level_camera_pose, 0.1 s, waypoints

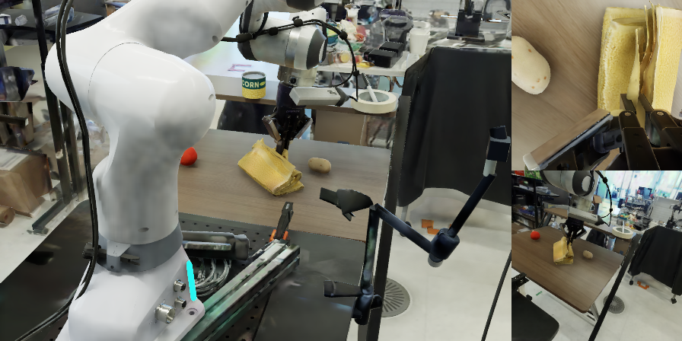R 64 658 1321, -16 98 -10, -83 -19 -52, 9. Camera 732, 0 48 88, 100 0 0
R516664580484598490417481448009

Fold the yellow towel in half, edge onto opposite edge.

R517665581485599491417483447000
